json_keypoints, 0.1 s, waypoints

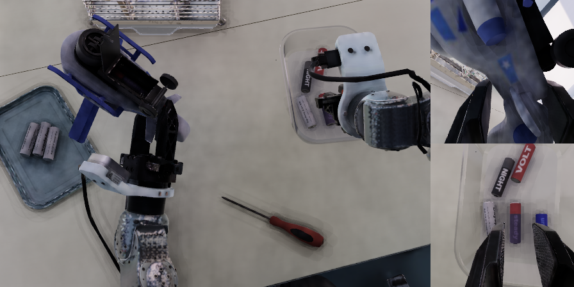R 334 -178 60, 55 -2 -83, -5 -100 -1, 24. L 351 65 115, 89 -31 34, -46 -58 67, 40. Camera 87 50 700, 33 -7 -94, -22 -98 0
{"right": {"points": [267.7, -175.8, 160.1, 334.9, -155.9, 60.2, 332.7, -200.1, 59.8]}, "left": {"points": [245.1, 102.6, 73.9, 337.5, 47.4, 134.8, 365.4, 82.4, 94.4]}}

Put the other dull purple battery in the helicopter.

{"right": {"points": [268.9, -176.3, 136.5, 336.1, -156.1, 36.7, 333.9, -200.9, 36.2]}, "left": {"points": [244.7, 102.1, 73.7, 346.4, 58.5, 121.2, 355.6, 70.1, 107.8]}}
